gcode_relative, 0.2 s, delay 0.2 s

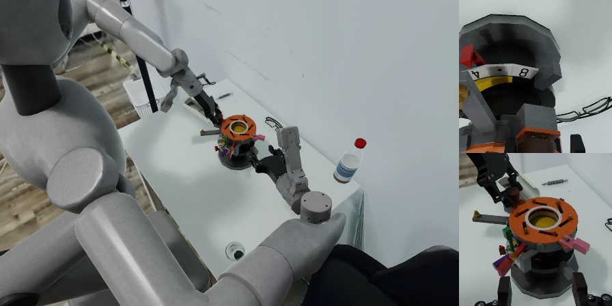R 400 -243 270, 31 90 -31, 94 -33 0, 49. L 448 34 173, 40 -29 -87, 60 80 1, 43. Camera 21 -565 878, 39 49 -78, 78 -63 0

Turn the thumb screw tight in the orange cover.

T1 G91 G1 X0.0 Y0.0 Z0.0 A0.0 B0.0 C0.0 S49.9
T2 G91 G1 X0.5 Y-0.1 Z0.4 A-0.3 B0.2 C8.4 S42.6
